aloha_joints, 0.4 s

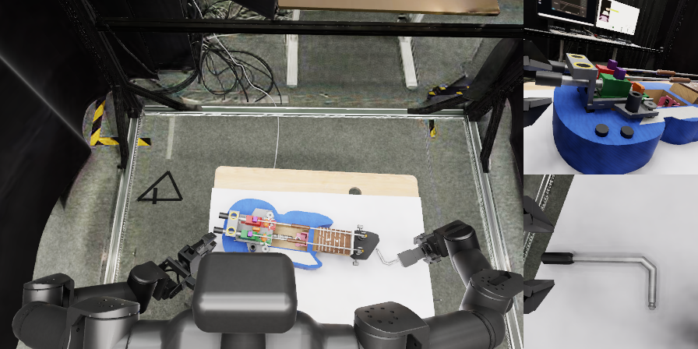R joints -32 -68 77 -58 30 -20 33, 290 -593 66, 6 -13 -99, 91 42 0, 54. L joints -17 58 -89 -101 -30 16 33, 292 136 122, 71 -61 -35, -42 3 -91, 31. Camera 59 -16 1364, 36 -1 -93, 3 -100 2
[-0.305, 1.005, -1.561, -1.767, -0.532, 0.280, 0.575, 0.29, -0.558, -1.192, 1.351, -1.004, 0.522, -0.342, 0.571, 0.50]

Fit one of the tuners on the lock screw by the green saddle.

[-0.301, 1.017, -1.590, -1.540, -0.195, -0.333, 0.469, 0.58, -0.558, -1.192, 1.351, -1.004, 0.522, -0.342, 0.571, 0.51]
